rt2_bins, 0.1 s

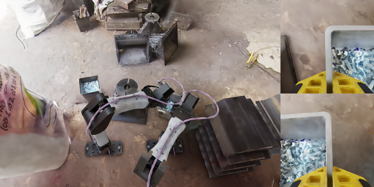R 185 -267 120, 57 -18 -80, -40 -92 -8, 4. L 244 -163 112, 47 -29 -83, -40 -91 9, 4. Camera -193 -42 921, 51 0 -86, -2 -100 -1

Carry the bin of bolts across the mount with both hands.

0 128 128 129 128 128 128 255 127 127 129 127 129 127 255
